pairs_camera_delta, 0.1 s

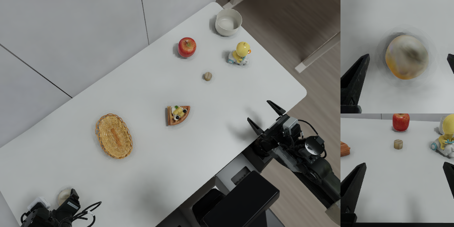R 317 -7 750, -63 -74 24, 78 -62 12, 92. L -367 300 719, -43 -17 89, 68 -71 19, 92. Camera 839, 0 -26 -97

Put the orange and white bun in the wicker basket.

L: position x=-1 y=+7 z=+31 rotation rx=-0.9 ry=+0.7 rz=-0.5
